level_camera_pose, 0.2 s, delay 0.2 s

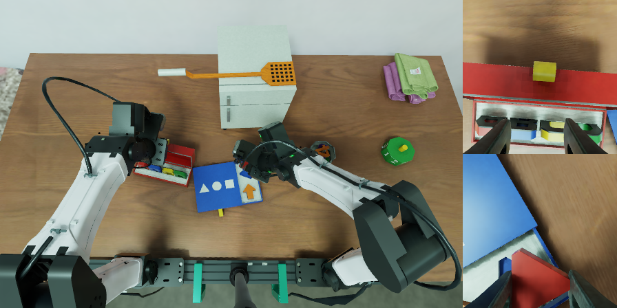R 62 744 241, -46 85 25, 36 -8 93, 36. L -200 668 258, 7 92 38, 98 0 -18, 37. Camera 794, 1 94 34, 100 -1 0
R515686310454585525536492593036 L450667314507592538598500482037

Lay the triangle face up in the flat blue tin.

R516690307456587521536495593030 L450667314507592538598500482038
